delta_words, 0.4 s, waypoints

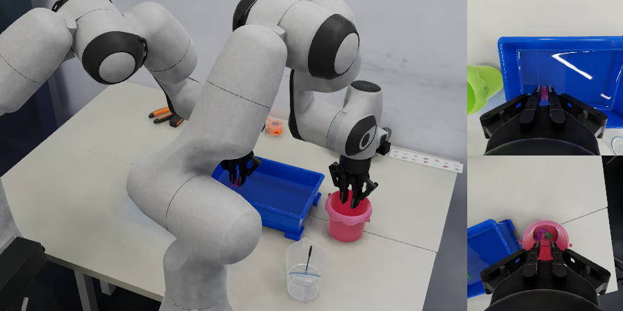R 293 1021 1167, 0 100 -1, 72 -1 -70, 23. L 11 1051 1287, 0 100 0, 92 0 -40, 14. Camera 1130, 0 60 80, 100 0 0

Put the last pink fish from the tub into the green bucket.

R left 93 up 27 away 34 tipnear 5 cw 15 tipleft 4 open 12 L left 82 up 48 away 40 tipaway 0 close 14
